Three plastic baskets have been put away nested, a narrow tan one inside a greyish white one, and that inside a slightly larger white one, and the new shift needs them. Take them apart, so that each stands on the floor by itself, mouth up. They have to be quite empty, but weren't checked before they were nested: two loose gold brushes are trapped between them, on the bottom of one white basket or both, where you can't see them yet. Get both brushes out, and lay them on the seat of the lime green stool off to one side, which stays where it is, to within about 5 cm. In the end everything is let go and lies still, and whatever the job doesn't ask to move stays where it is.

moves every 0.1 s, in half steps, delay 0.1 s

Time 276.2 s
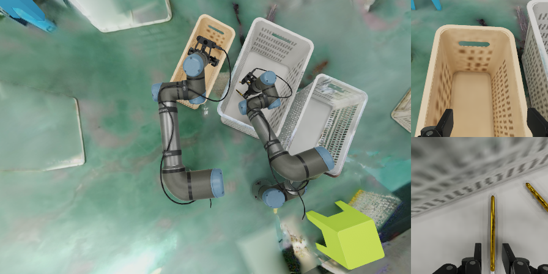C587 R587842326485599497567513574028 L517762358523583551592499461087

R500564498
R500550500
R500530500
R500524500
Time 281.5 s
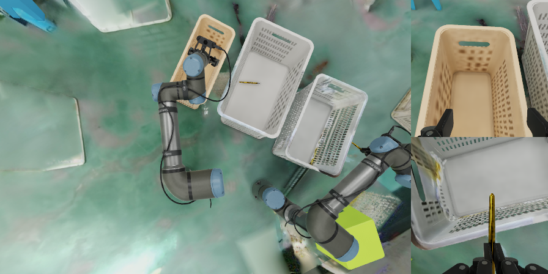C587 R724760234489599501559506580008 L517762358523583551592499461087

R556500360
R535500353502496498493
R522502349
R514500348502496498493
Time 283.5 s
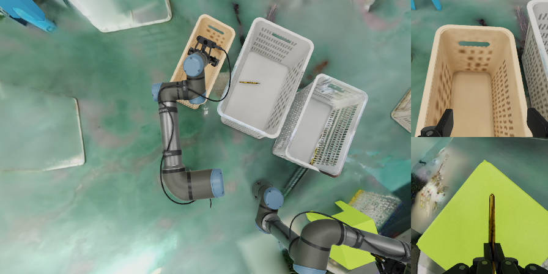C587 R740767099493600505553500585008 L517762358523583551592499461087

R501520480
hold
hold
R496522499500498500493
R494544499
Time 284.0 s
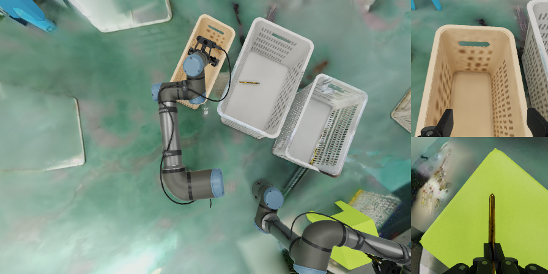C587 R740770096493600505553500585008 L517762358523583551592499461087

R490560498
R489560496500498500493
R491548497
R496536499
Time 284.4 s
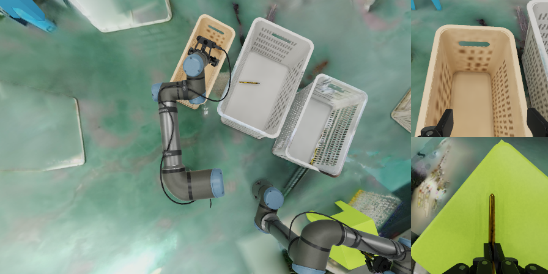C587 R738780096492600505552500586008 L517762358523583551592499461087

R498522498
R498518498
R498508498500500500525
R498500498500500500525
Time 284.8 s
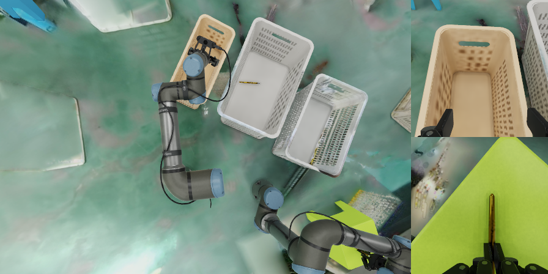C587 R738785096492600505551500586008 L517762358523583551592499461087

R500498498500500500525
R500498498500500500513
hold
hold
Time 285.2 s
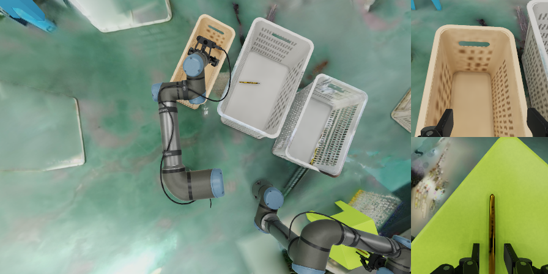C587 R738785096492600505551500586032 L517762358523583551592499461087

hold
R500464498
R500432498
R500394524500500500510
R497384549500498500510
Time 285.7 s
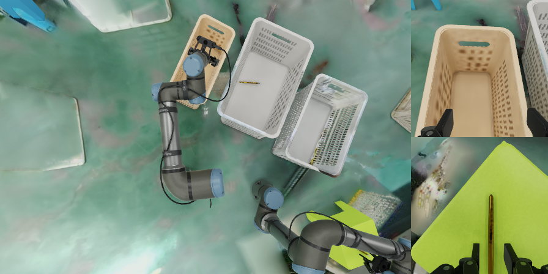C587 R738777096492600505551500586032 L517762358523583551592499461087

R497410600500496500509
R495450628502494498500
R495488652502494500500
R495498652504494499500
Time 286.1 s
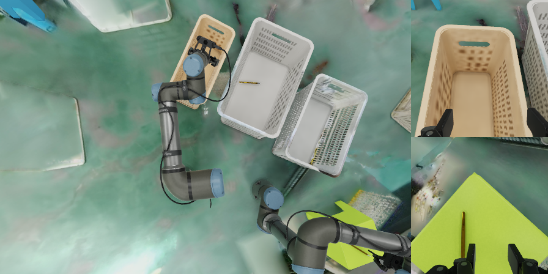C587 R737764114492600505549500587042 L517762358523583551592499461087

R495504654
R493504653502494498500
R495502652502494498500
R495502652502494500500
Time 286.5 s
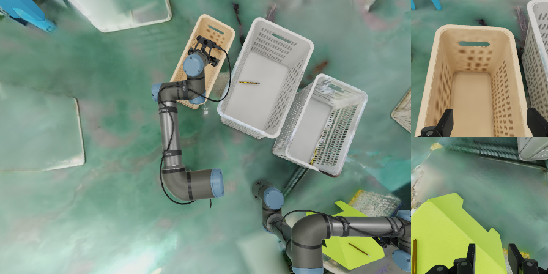C587 R736764142492600506546498589042 L517762358523583551592499461087

R495502652504494499500
R493504653502494500500
R493504653502494500500
R493504653502494500500
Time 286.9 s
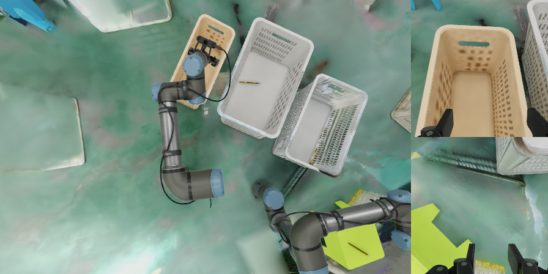C587 R735765173492599507542497591042 L517762358523583551592499461087

R493504653504494499500
R493506653504494499500
R484506652502494500500
R476504651502494500500
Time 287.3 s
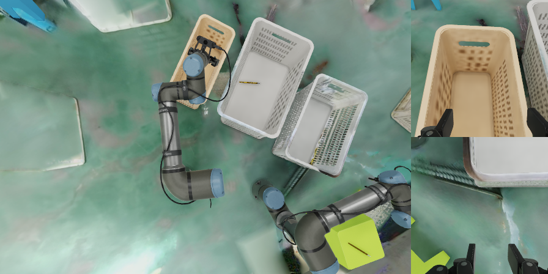C587 R734766201492599508539495592042 L517762358523583551592499461087

R460504648502494500500
R449504643502494500500
R429504636502494500500
R420506629502494500500
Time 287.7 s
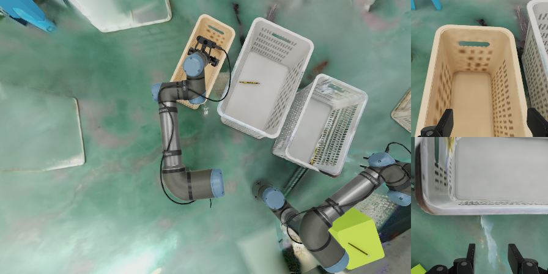C587 R727766224492599509535494593042 L517762358523583551592499461087

R405506620502494500500
R398504612504494499500
R390504605504494499500
R388504604504494499500
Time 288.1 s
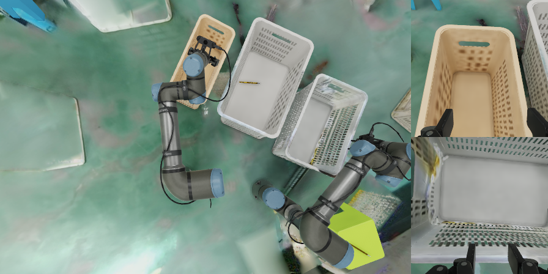C587 R710767246492599510532493595042 L517762358523583551592499461087

R386504604502494500500
R388504602502494500500
R388504604502494500500
R388506604502494500500
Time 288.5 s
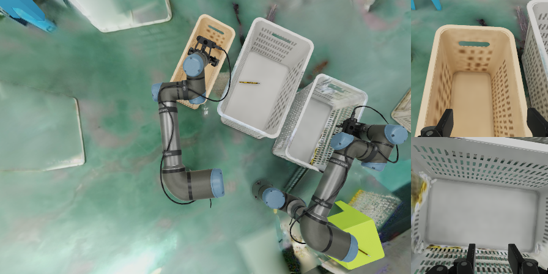C587 R687768268492599511528491596042 L517762358523583551592499461087

R388506604502494500500
R388504604502494500500
R390504603502494500500
R388504606502494500500
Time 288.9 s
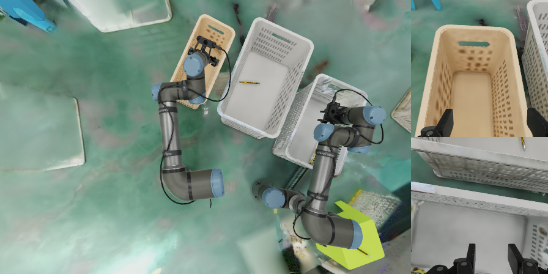C587 R666769287492599512524490597042 L517762358523583551592499461087

R388504604502494500500
R388504604502494500500
R388504604502494500500
R388506604502494500500
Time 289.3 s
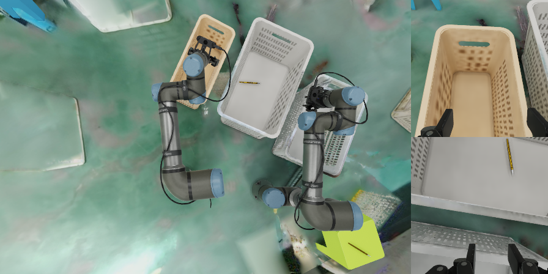C587 R648770304491599513521489597042 L517762358523583551592499461087

R388506604502494500500
R388506604502494500500
R388506606502494500500
R388508604502494500500
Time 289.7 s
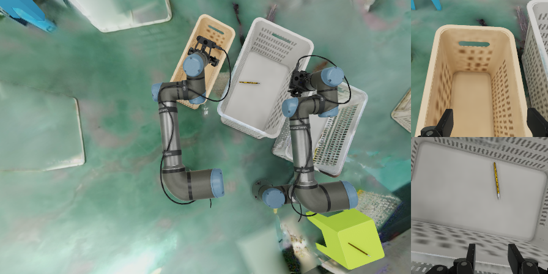C587 R625771326491599514516488598042 L517762358523583551592499461087

R392526599502494500500
R393542597502494500500
R408578585504492499500
R422600572504492499500
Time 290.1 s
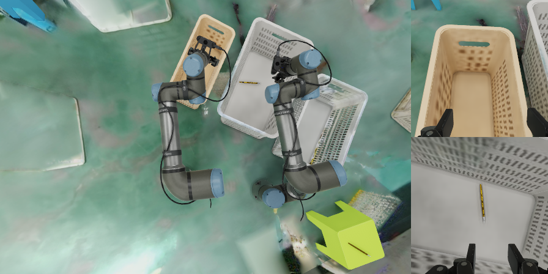C587 R606778344491598515512486598042 L517762358523583551592499461087

R450630544502492500500
R468642527502494498500
R487652510502494498500
R493652505502494500500
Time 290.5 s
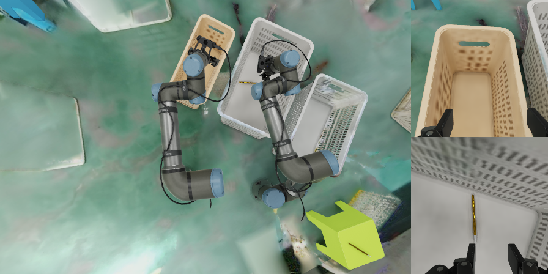C587 R599803350491598517508484598042 L517762358523583551592499461087

R498650500502494500500
R498648498502494500500
R500622498
R498598498500496500500
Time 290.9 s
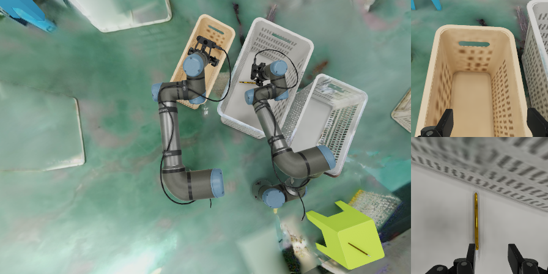C587 R599827350491598518505483598042 L517762358523583551592499461087

R498550498
R498522498
hold
hold
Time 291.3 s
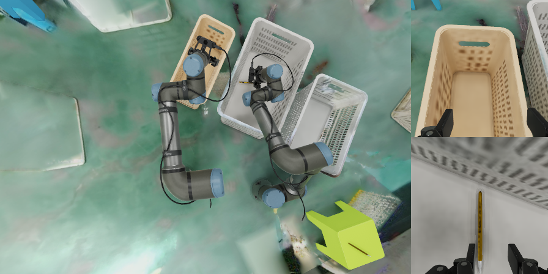C587 R599836350491598518504483598042 L517762358523583551592499461087

R498528498500500500486
R498556498500500500486
R498576498500500500487
R498578498
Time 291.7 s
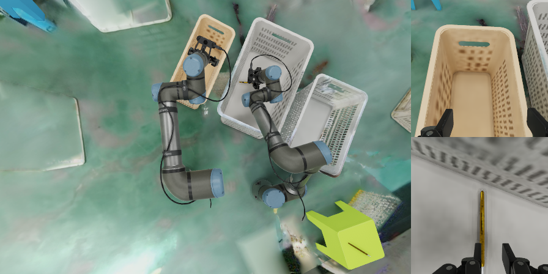C587 R599844350490598518504483598028 L517762358523583551592499461087

R498564498
R498550498
R500530500
R500524500
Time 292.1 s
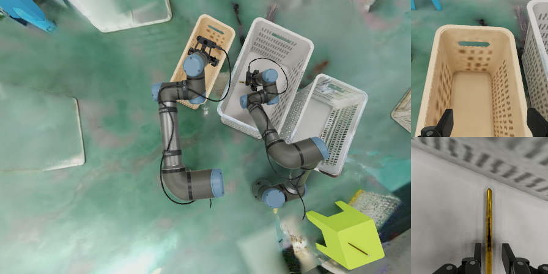C587 R599853350490598518504483598028 L517762358523583551592499461087

R500514500500500500472
R500512500500500500472
R500506500500500500473
R500504500500500500490
